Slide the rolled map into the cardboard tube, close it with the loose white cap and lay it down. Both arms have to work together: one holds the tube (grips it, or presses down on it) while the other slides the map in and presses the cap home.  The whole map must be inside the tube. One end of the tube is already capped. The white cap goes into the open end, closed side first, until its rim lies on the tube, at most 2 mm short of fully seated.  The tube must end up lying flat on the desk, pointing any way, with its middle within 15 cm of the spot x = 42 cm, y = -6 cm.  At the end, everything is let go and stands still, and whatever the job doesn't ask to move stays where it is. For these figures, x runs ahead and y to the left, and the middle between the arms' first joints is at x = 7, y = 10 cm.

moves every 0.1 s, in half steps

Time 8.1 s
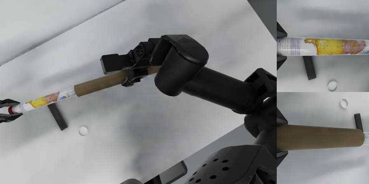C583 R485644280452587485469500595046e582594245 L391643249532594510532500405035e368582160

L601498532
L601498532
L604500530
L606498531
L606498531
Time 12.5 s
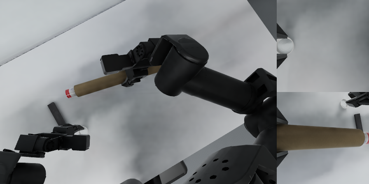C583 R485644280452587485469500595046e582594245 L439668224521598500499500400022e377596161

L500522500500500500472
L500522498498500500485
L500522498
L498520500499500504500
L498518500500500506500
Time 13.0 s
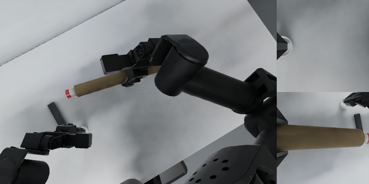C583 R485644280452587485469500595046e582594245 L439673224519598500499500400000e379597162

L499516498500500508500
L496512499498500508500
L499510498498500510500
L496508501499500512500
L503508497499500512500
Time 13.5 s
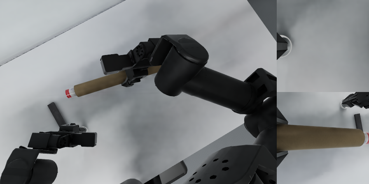C583 R485644280452587485469500595046e582594245 L438675224510599500500500400000e381599165

L500506498500500515500
L503506497498500514500
L502506499498500514500
L502504499500500508500
hold
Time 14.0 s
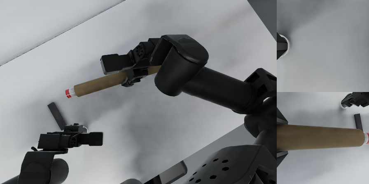C583 R485644280452587485469500595046e582594245 L438677224500600500500500400000e384601170

hold
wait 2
L498500500500500500524
L500500500500500500524
L500500500500500500518
L500500500500500500513
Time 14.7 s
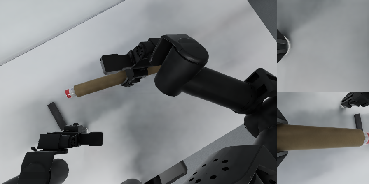C583 R485644280452587485469500595046e582594245 L438677224500600500500500400011e383601169

L500500500500500500513
L500500500500500500513
L500482502500500494513
L501464502501498488513
L495452521507496473513
L494452533509494457513
L478450552511488449513
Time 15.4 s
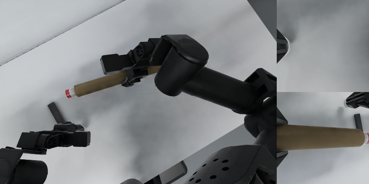C583 R485644280452587485469500595046e582594245 L439667228526597503502502400011e378596161

L478452561512486443513
L470456562511486441513
L470458561511486441513
L468460562510486443513
L473462559508486442513
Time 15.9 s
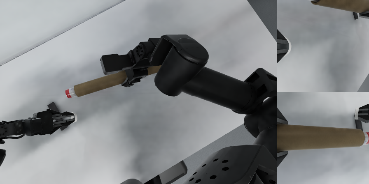C583 R485644280452587485469500595046e582594245 L435655243573566516515507401011e376594155

L475462558509486440513
L476464556509488440513
L476464556509488440513
L477464558509488440513
L483470551506488450513
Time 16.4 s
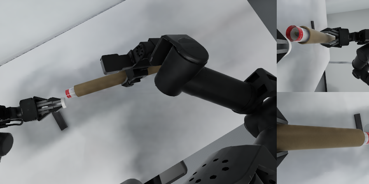C583 R485644280452587485469500595046e582594245 L430643257595516527527503404011e386604165

L487474544505490458513
L512484534504494474513
L536494528502496490513
L541494519501498496513
L538498512500500498513
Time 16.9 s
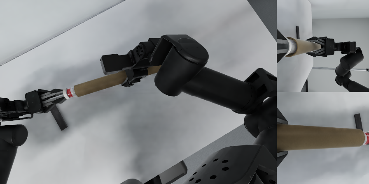C583 R485644280452587485469500595046e582594245 L435640264595500531531500405011e394609171

L535500509500500498513
L533500508500500498513
L519500505500500500513
L508500502498500500513
L502500500498500500513
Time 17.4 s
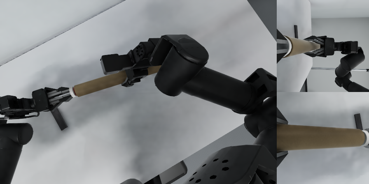C583 R485644280452587485469500595046e582594245 L440641265595500531531500405011e396610172

L500500500500500500513
L500500500500500500513
L500500500500500500513
L500504500500500500513
L502508500500500500513
L506506501500500500513
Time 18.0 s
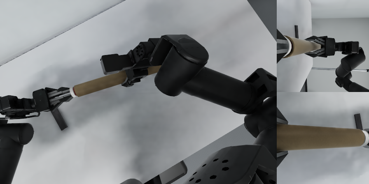C583 R485644280452587485469500595046e582594245 L440641265595500531531500405011e396610172

L512502503500500500513
L514502503500500500513
L514500502500500500513
R499500498 L514500502500502498513
R495498495500498502490 L516500500500502498513
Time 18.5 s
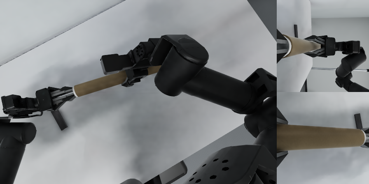C583 R485644280452587485469500595046e582594245 L442642266595500531531500405011e397611173

R495498495 L512500501500502500513
R494498492 L513498499500502500513
R492496492 L510500501500502500513
R492496490500498502490 L513498499500502498513
R490496489499496504490 L516498500500502498513
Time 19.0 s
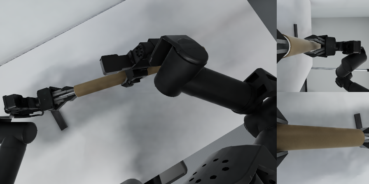C583 R485644280453587485469500595046e581594245 L443642266595500531531500405011e397611173

R487494486499496506490 L521496499502504499513
R485494486497496505490 L523496500502504499513
R485494486497496503490 L521496499500504498513
R485494486499496504490 L521496499500504498513
R487494486499496506490 L521496499500504498513
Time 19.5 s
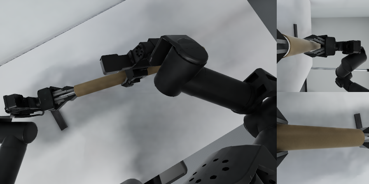C583 R485644280452587485469500595046e581594245 L444642266595500530530500405011e398611173

R487494484499494506490 L521496499502504499513
R487494484497494503490 L519496497502504499513
R486494484497496503490 L519498499500504498512
R486494484497496503490 L519498499500504498512
R486494484499496506490 L519496499500502498512
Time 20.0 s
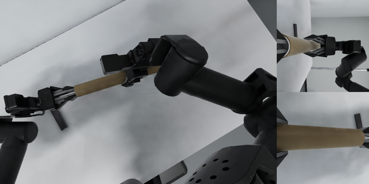C583 R485645280453587485469500595046e581594245 L444642266595499530530500405011e398611173

R486492484499496506490 L519496499500502498512
R486492484499496506490 L519496497502504499512
R486492484499494506490 L517496496502504499512
R486492484499494504490 L517496498500504498512
R485492486497496503490 L519496499500504498512
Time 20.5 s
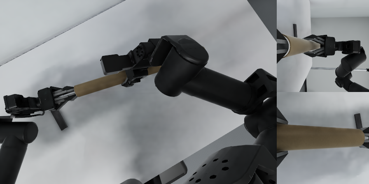C583 R485644280452587485469500595046e582594245 L444642266595499530530500405011e398611173

R486492484497496503490 L519496499500504498512
R486494484499496506490 L519496499500504498512
R486494484499496506490 L519496499500504498512
R486494484499496506490 L519496499502504499512
R485492486497494503490 L519496499502504499512
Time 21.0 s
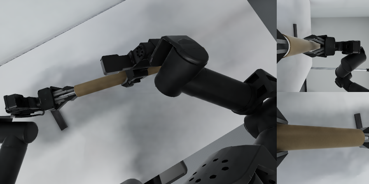C583 R485645280452587485469500595046e582594245 L444642266595499530530500405011e398611173

R485492486497494503490 L519496499500504498512
R487492486499496506490 L519496499500502498512
R487494484499496506490 L519496497500504500512
R486494484499496504490 L519496497500504500512
R490496489 L513498499502502500512
